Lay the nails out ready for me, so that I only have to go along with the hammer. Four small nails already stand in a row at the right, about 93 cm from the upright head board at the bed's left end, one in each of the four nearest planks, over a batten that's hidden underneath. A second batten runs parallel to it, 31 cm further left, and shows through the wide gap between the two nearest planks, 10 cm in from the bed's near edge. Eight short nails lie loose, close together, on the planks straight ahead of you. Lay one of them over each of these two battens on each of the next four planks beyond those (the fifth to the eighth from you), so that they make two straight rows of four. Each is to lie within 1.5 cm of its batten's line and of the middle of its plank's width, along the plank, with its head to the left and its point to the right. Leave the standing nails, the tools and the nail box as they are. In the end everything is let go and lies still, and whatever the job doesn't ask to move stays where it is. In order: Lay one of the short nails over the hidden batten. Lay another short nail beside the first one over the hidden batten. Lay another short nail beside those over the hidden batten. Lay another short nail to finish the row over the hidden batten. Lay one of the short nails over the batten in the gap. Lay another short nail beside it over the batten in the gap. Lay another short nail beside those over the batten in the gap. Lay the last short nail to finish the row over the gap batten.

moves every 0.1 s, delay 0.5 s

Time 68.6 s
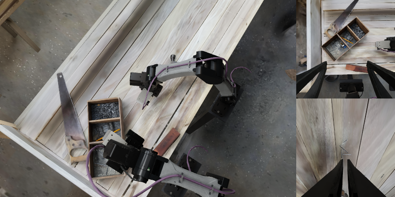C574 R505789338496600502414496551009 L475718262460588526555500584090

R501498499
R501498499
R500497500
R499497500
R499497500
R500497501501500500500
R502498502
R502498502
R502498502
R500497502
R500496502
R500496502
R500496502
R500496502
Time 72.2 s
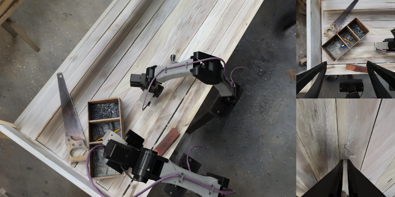C574 R508793338501600502414500551009 L475718262460588526555500584090

R499497499500500501499
R492479500500500506499
R488464500501500511499
R484449501501500515499
R485455501501500514499
R491471501500500509499
R496493500500500502499
R499503499
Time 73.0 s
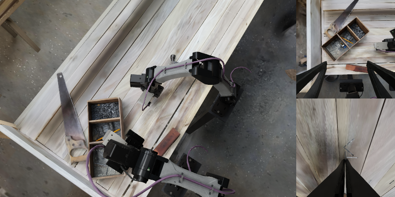C574 R508793338501600502414500551002 L475718262460588526555500584090

R499506499500500499499
R499509500500500498499
R500511500
R500514500499500497499
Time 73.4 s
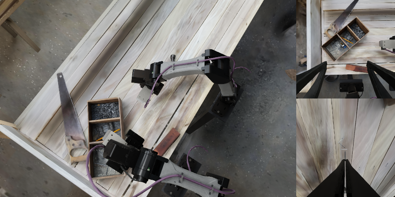C574 R504781338489599503415489551002 L475718262460588526555500584090

R500512500
R499510500
R499507499
R498506499
R498506499
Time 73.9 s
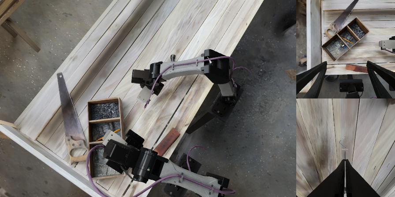C574 R505782338491599503414490551002 L475718262460588526555500584090

R498506499
R498506499
R498506499
R498505499
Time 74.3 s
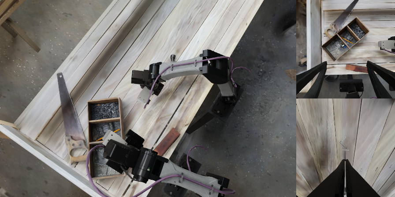C574 R505783338492600503414491551002 L475718262460588526555500584090

R498502499
R497500499
R498500499
R498499499
R498499499
R498500499
R498500499
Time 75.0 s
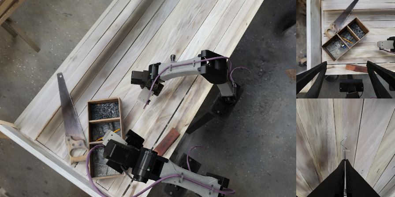C574 R505785338493600503414492551002 L475718262460588526555500584090

R498500499
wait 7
R497494507500507500499
R494489514500514501499
R492484523499521503499
R494482530499526503499
R497483533498529503499
R498484532498529503499
R499486530498529503499
R500488530498528502499
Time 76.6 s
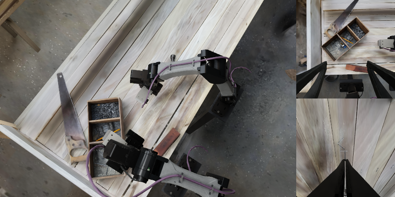C574 R503783340491600503417491556002 L475718262460588526555500584090

R500491530498528502499
R501493531497529501499
R503496531497529501499
R504496531497529500499
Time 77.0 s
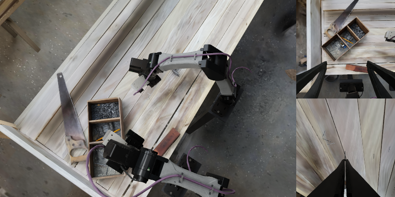C574 R501779350488599504436489576002 L475718262460588526555500584090

R504496531497529501499
R504495531498529501499
R506496532498529501499
R506496532498528501499
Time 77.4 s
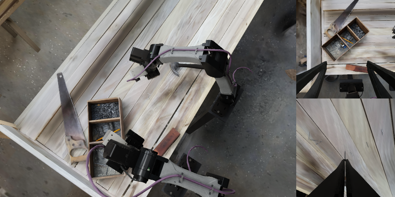C574 R501777360487599506459490591002 L475718262460588526555500584090

R508496532498528501499
R509496532498529501499
R510496532498529501499
R509496532498529501499
